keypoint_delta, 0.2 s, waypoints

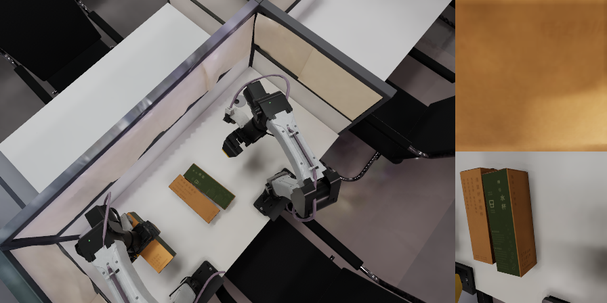R 32 800 237, -48 85 -22, 60 50 63, 94. L -259 849 -78, 15 98 -13, 67 -1 74, 66. Camera 1009, 0 97 26, 100 0 0

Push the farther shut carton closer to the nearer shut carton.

R501492499501501505493496503 L500500500497500497503500503
